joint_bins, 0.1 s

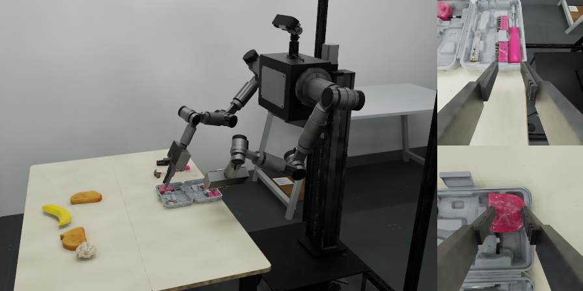R joints 142 -108 -107 -53 -9 83 26, 544 -89 45, 45 -1 -89, -3 -100 0, 32. L joints -100 -111 97 -105 -26 108 71, 370 99 63, -1 -71 -71, -100 1 1, 28. Camera 939 1679 872, -32 -88 -34, -94 34 0

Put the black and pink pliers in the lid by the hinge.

128 128 128 127 128 129 128 146 128 128 128 128 128 128 128 79
